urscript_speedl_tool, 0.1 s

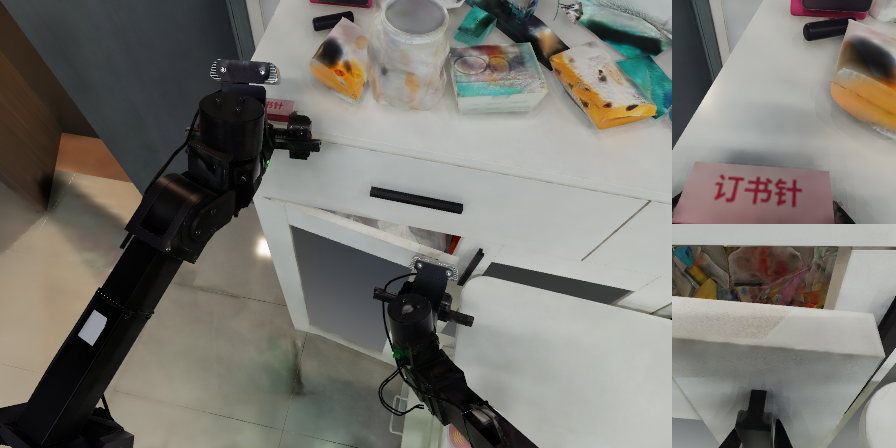R 165 731 313, 29 41 86, 95 -1 -32, 13. L -98 438 434, 10 36 93, 99 2 -11, 70. Camera 788, 0 86 51, 100 0 0

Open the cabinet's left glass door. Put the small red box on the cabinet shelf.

speedl(in_tool([-0.055, -0.025, -0.129, -0.13, 0.02, 0.06]), a=5) # right
rq_move(255) # right
speedl(in_tool([-0.021, 0.022, -0.092, -0.29, -0.09, 0.13]), a=5) # left
rq_move(93) # left
